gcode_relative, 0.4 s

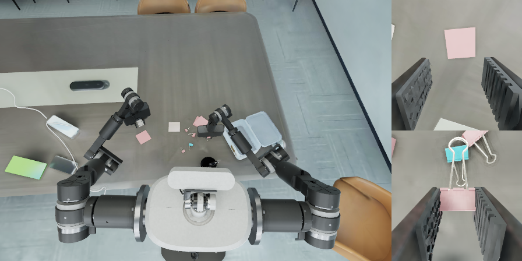R 507 -70 72, 13 2 -99, 9 -100 -1, 24. L 518 324 192, 0 0 -100, -52 86 0, 40. Camera -109 20 1345, 46 -1 -89, 2 -100 2

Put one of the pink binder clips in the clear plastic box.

T1 G91 G1 X15.4 Y-75.2 Z56.4 A0.0 B0.0 C0.0 S0.0
T2 G91 G1 X0.0 Y0.0 Z0.0 A0.0 B0.0 C0.0 S39.7
